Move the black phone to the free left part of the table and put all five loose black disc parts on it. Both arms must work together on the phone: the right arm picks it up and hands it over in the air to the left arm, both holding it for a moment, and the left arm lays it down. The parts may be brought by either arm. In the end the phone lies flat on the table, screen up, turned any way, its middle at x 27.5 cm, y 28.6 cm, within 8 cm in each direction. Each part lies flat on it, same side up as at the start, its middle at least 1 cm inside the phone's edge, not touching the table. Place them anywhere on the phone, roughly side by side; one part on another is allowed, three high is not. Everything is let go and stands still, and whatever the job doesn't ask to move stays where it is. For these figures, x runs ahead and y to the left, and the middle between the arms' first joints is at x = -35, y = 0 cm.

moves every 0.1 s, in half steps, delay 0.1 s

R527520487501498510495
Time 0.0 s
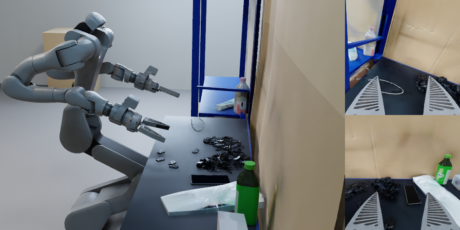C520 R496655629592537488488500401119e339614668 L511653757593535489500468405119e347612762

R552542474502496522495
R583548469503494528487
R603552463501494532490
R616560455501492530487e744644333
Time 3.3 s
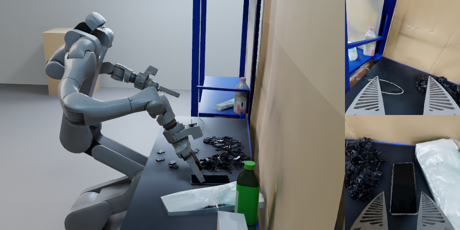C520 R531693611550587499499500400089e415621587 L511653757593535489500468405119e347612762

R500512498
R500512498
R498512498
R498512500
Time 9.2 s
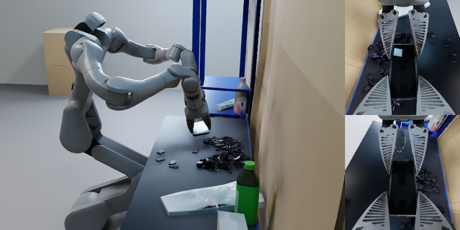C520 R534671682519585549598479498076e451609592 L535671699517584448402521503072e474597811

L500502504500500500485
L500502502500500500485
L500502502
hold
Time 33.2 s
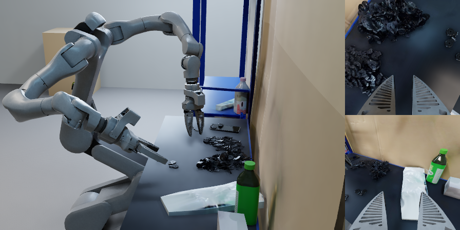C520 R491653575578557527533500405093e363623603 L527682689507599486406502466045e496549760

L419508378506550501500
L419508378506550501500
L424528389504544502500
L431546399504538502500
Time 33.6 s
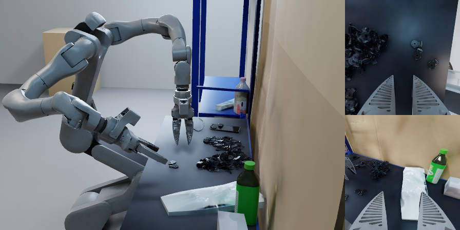C520 R491653575578557527533500405093e363623603 L511683665501599488400501500045e493551737

L445556419502528502500
L457558438500520500500
L478536468500510500500
L491514487
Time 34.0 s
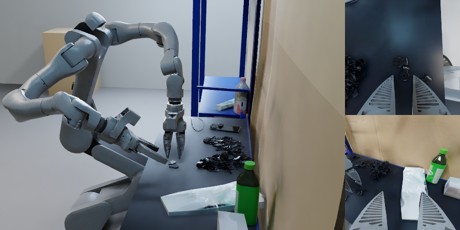C520 R491653575578557527533500405093e363623603 L501693650497599490402499517045e487557721

L504504498
L504502500
L504502500
L504502500
hold
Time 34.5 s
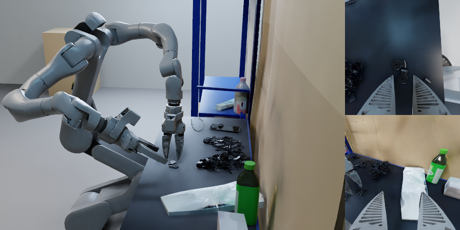C520 R491653575578557527533500405093e363623603 L501694650498599490402500518045e486558720

hold
hold
L500506500
L502510500
L502512500
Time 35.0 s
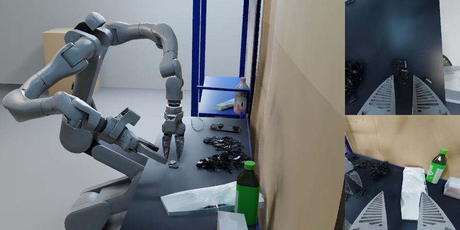C520 R491653575578557527533500405093e363623603 L502695650498599490402500518045e486559720

L500508500
L500508500
L502508500
L500506500
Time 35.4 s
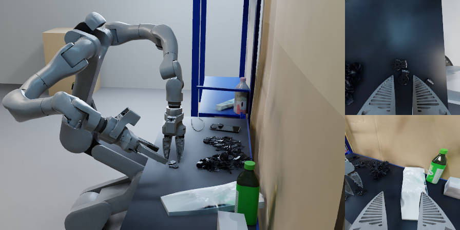C520 R491653575578557527533500405093e363623603 L502696650498599490402500518045e487560720

L498504500e507514505
L500504500e507514505
L497506506
L499502506
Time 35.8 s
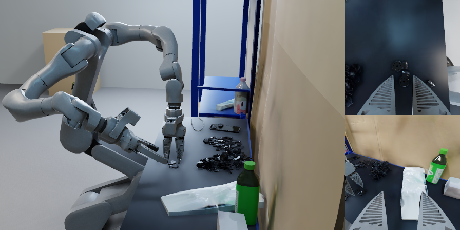C520 R491653575578557527533500405093e363623603 L502697649498599489402500518045e487562720

L500500500
hold
hold
hold
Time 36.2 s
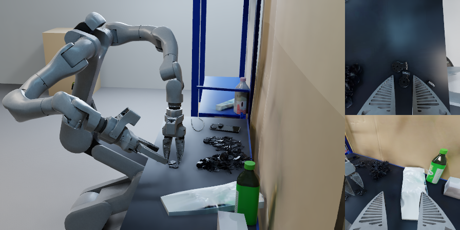C520 R491653575578557527533500405093e363623603 L502697649498599489402500518045e487562720

hold
L500502504
L500504504
L500504504500500500474
L500504504500500500474
L496504502500500500488
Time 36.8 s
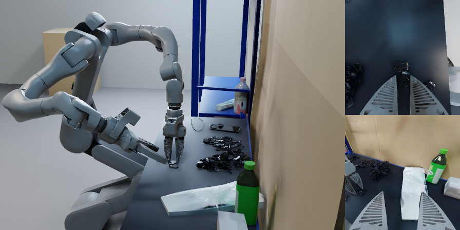C520 R491653575578557527533500405093e363623603 L503697649498599489402500518025e487562720

L494504503500500500494
L496504502500500500494
L496504502500500502494
L501472510500498502504
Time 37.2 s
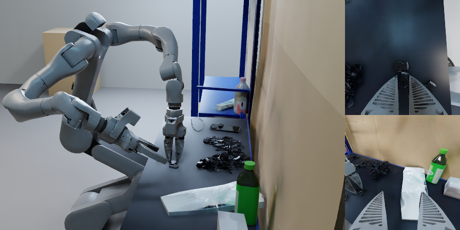C520 R491653575578557527533500405093e363623603 L503697649499599489402501518025e488560722

L506440515
L533420549498486498500
L559422582496476498500
L587454613496470498500
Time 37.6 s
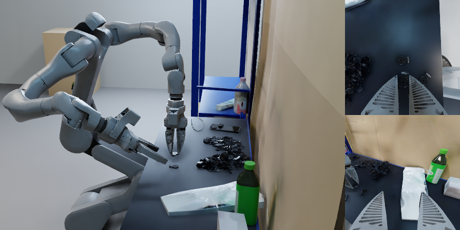C520 R491653575578557527533500405093e363623603 L508685658499599488401501510025e491555732

L594480623494468499500
L590494627494468499500
L589496621492466499500
L589494619492466499500
